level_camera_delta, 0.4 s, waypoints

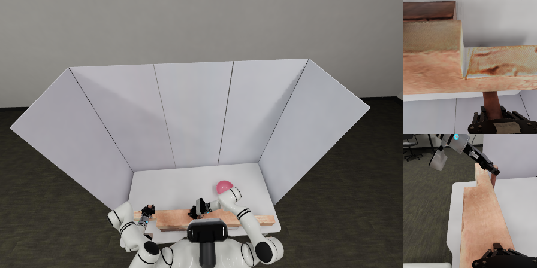R -78 1264 355, -72 70 -2, -3 0 100, 0. L -356 1238 397, -2 62 79, -100 0 -3, 30. Camera 1421, 0 75 66, 100 -1 0

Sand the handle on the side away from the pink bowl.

R503503499500500499500 L527500501500500500470
